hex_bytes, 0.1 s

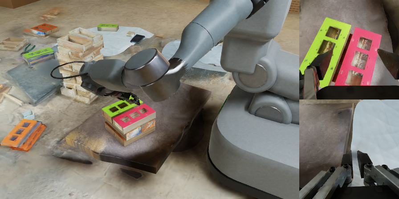R 276 730 1483, -62 78 9, 32 15 94, 11. L -83 703 993, 37 77 52, 85 -6 -52, 84. Camera 927, 0 57 82, 100 0 0

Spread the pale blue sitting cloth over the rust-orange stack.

8447937EE82D7ED856FFF80F7E77F78377E079E38A
